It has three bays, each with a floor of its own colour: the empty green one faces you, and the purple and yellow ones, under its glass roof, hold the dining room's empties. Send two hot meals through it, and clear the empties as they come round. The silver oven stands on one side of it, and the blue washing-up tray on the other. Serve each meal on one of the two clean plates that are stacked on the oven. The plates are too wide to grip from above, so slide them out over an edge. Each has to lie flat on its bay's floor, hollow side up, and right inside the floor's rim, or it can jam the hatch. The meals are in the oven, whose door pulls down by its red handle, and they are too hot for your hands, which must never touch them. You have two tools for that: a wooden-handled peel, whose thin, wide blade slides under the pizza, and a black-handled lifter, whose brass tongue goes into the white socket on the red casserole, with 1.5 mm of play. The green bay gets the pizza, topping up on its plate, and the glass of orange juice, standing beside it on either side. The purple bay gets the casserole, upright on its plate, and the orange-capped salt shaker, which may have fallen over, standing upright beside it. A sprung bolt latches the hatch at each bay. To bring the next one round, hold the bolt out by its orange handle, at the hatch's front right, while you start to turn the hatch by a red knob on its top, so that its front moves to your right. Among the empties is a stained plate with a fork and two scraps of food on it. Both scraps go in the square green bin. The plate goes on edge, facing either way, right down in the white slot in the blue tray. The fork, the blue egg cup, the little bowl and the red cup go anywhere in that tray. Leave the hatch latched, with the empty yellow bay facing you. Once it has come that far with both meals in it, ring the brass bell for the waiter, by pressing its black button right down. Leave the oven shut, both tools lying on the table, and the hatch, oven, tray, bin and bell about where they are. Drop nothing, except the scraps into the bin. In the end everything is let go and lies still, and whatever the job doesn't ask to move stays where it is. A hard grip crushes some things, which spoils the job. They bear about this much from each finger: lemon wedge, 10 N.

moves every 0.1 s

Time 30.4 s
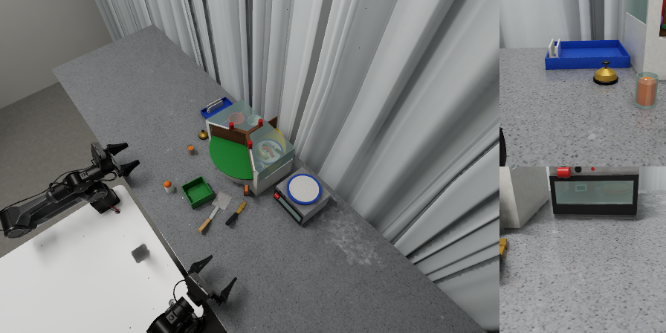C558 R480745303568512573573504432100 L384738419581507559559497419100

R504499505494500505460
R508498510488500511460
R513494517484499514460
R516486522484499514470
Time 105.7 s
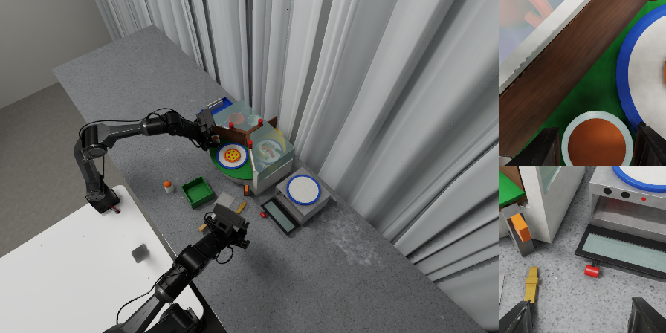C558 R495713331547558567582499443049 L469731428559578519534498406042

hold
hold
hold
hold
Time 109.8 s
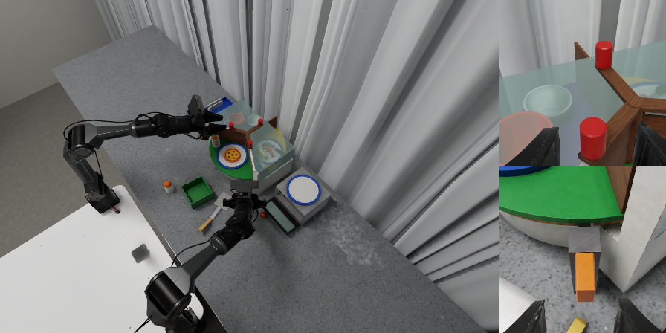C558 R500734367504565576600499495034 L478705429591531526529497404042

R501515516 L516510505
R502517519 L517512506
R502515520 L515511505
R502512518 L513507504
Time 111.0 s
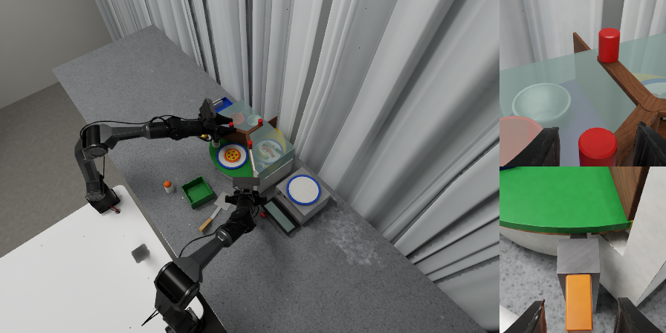C558 R501742374504566575600500495034 L486713432591532526529498404042

R500499504500500499473 L499495499500500499460
R500499503500500499473 L499496499500500499460
R500499502500500500486 L499496499500500499472
L499496499500500499482
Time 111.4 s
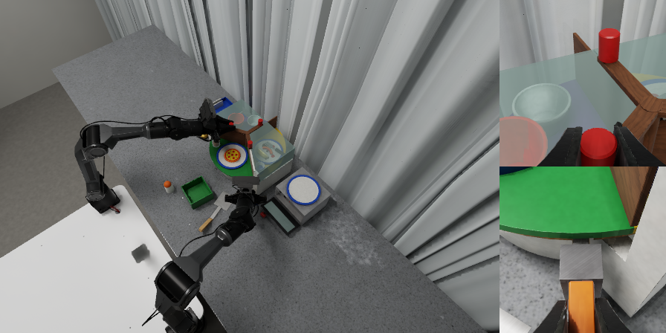C558 R501742374504566575600499495012 L486713432591532526529498404018

L499496499500500499482
L499497499500500499482
L499497499
L499497499
R501500498 L499497499
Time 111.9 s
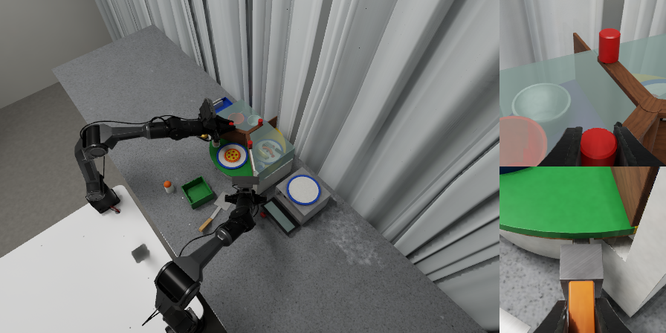C558 R501742374504566575600499495012 L486713432591532526529497404018

R500500495 L499497500
R500501494 L499497500
R499501492 L499497500
R499501490 L499498500
R499501489 L499498500
R499501490 L499498500
R499501491 L499498500
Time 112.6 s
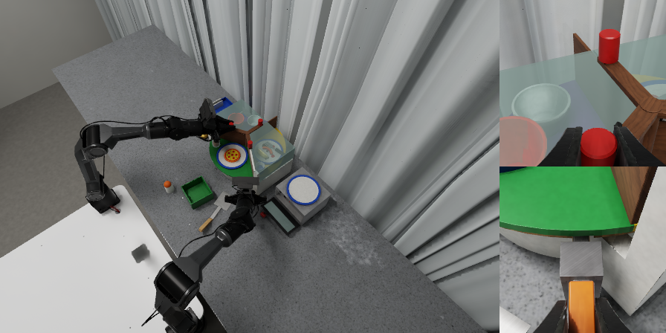C558 R501742374504565576600499495012 L486713432591531526529497404018

R499501491 L499498500
R499501491 L499498500
R499501491 L499498500
R499501493 L499498500
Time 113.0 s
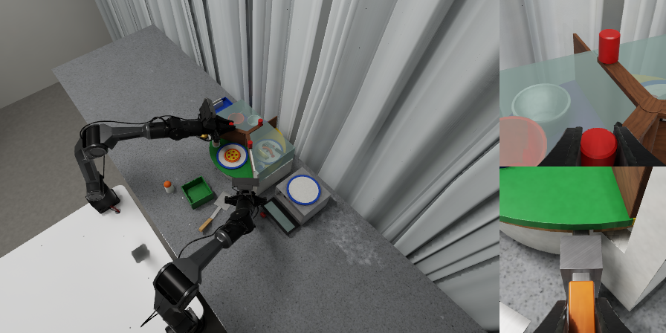C558 R501742373504565576600499495012 L486713432591531526529497404018

R499501495 L499498500
R499501497
L500498501
L500498501
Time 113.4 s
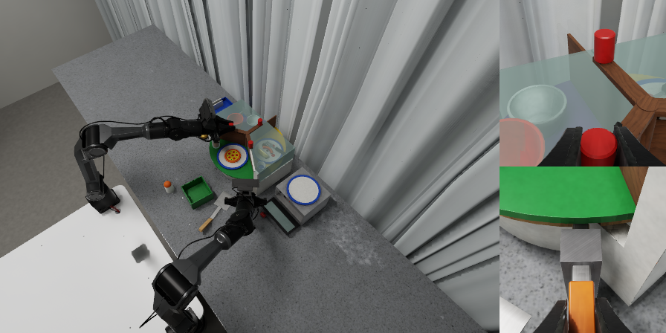C558 R501742372504565576600499495012 L486713432591531526529497404018

L500498501
L500498501
L500498501
L499499498
L499499495
L498500490500501501490
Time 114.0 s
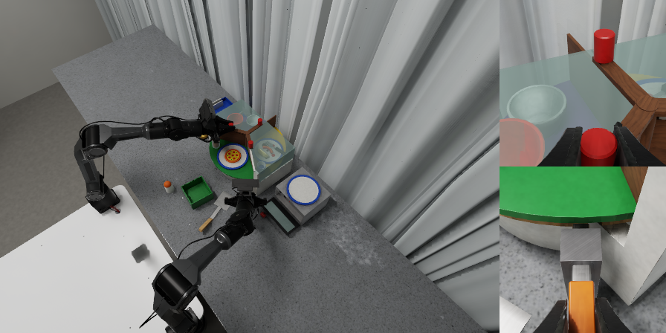C558 R501742372504565576600499495012 L486713431591532526529497404018

L497501486
L497503482500500502490
L497505480
L498506480501498503490
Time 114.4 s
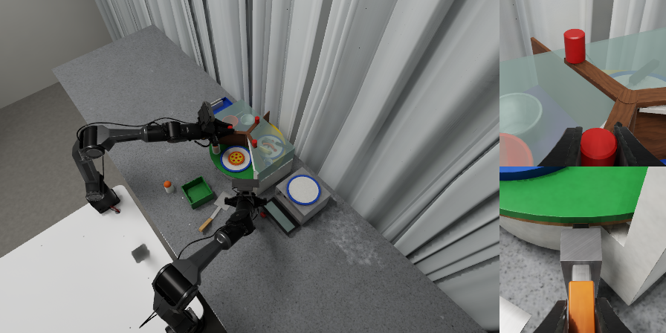C558 R501742372504565576600499495012 L485713427591532527529497404018

L498506481501498504490
L501506482501497504490
L503505482502497504490
L506505483502497503490
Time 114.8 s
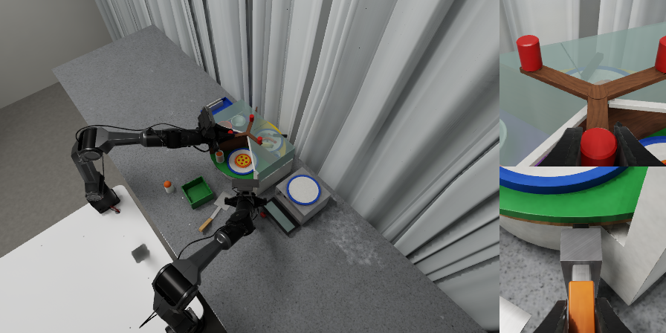C558 R501742372504565576600499495012 L486713422590533528531497405018

L509504483502497503490
L513503484502498503490
L516502485503498502490
L519501487503499502490
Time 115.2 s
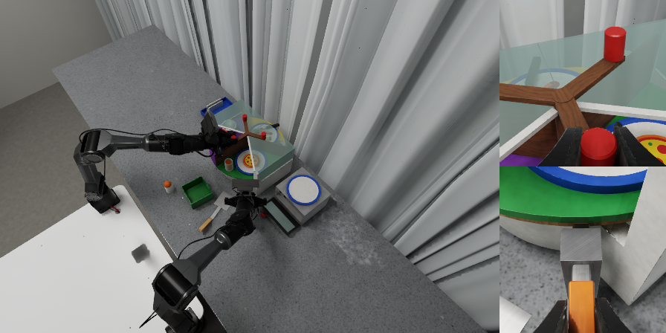C558 R501742372504565576600499495012 L489713415590534529532497405018

L520500490503499501490
L520499493503500501490
L518498496503499501490
L516498499503499501490
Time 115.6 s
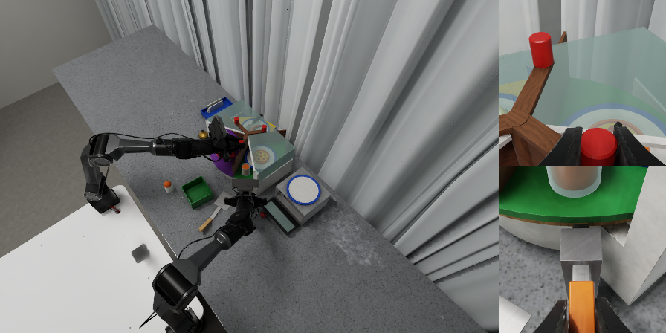C558 R501742372504565576600499495012 L496713411590533527530497405018

L515498500
L513497500502500500490
L511497500502501500490
L509497499502501499490
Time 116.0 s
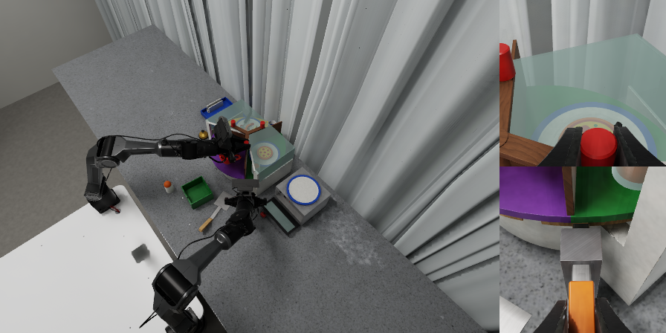C558 R501742372504565576600499495012 L501713410591533527529497404018

L508497498501501499490
L505497499
L503497499
L502498499
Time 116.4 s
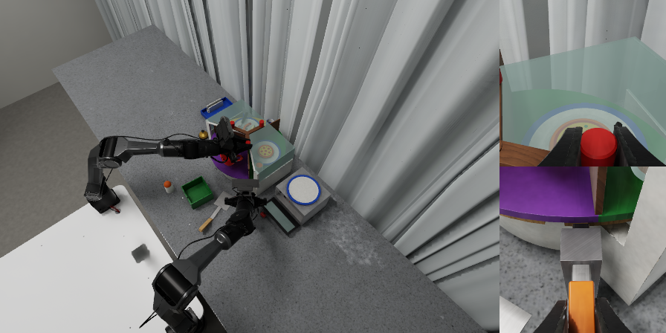C558 R501742372504565576600499495012 L502713410591532526529497404018

L501498499
R500500500500500500522 L501497499
R500500500500500500522 L501498499
R500500501500500499514 L501498499
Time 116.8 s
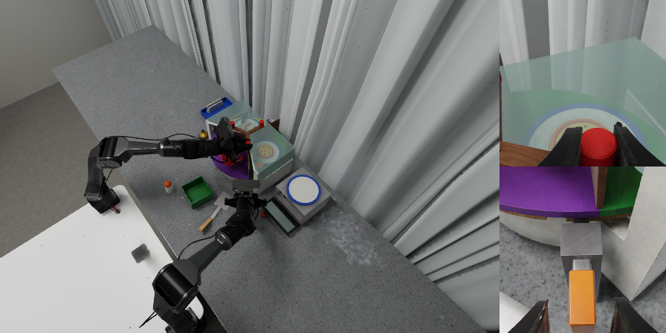C558 R501742371503566575600501495031 L502713410591532526529497404018

R500499502 L501498499
R500499502 L501498499
R500499502 L500498499
R500499502 L500498499
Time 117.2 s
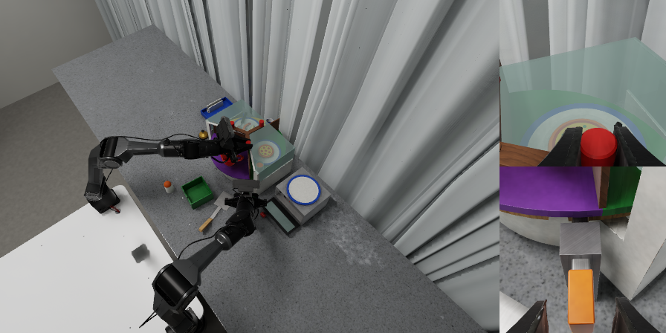C558 R501742371504566575600500495032 L502713410591532526529497404018

R500499502 L502498499
L504497500
L505497500
L506498500
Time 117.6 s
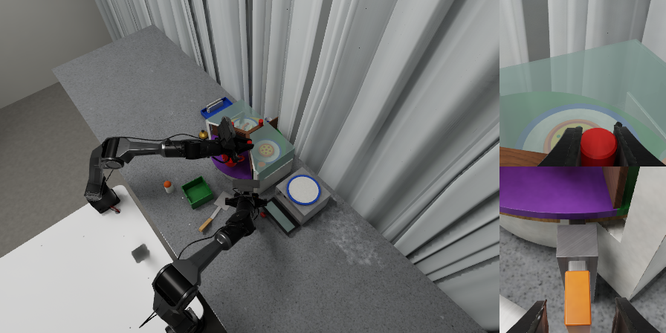C558 R501742371504566575600499494032 L504713410591532527529497404018

L504498499
L502498499
L501498499
L501498499
L501498499
L501498499
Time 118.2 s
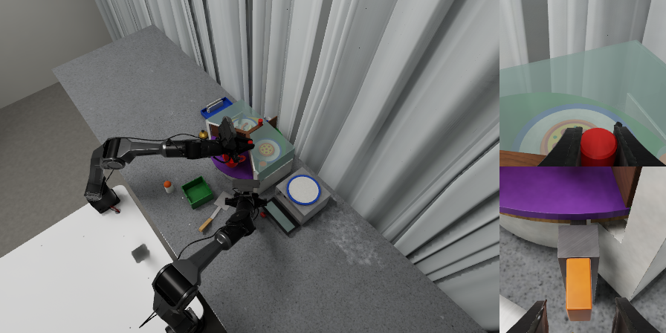C558 R501742371504566575600499495032 L504713410591533527530497405018

L501498499
L501498499
L501498499
L501498499
L501498499
L501498499
L501498499
L500496499501501499523
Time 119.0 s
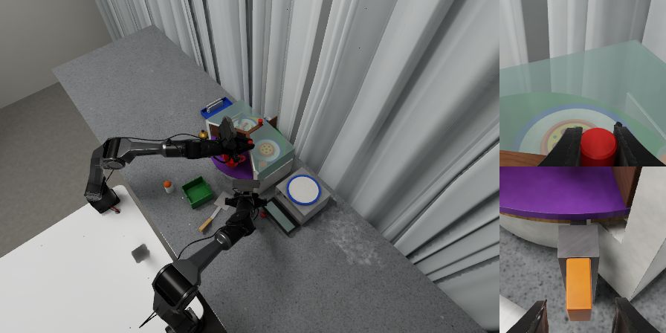C558 R501742371504566575600499495032 L504712410591533527529497404019

L498494498501501499523
L498496499501501499518
L496508502500499503500
L497518503499498505500
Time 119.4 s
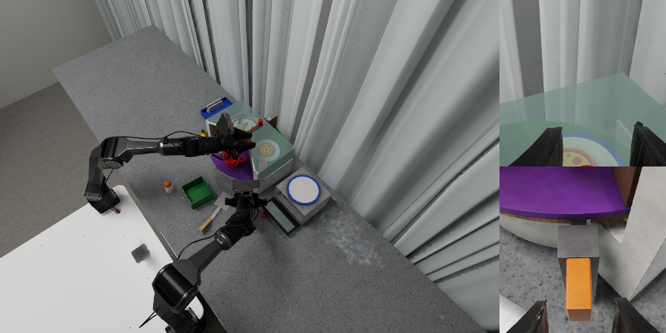C558 R501742371504566575600499495032 L504705409594526524526497403039

L498522504499498506500
L498522504498498506500
L497522504498498506500
L497521504498498506500
L498517504498498505500
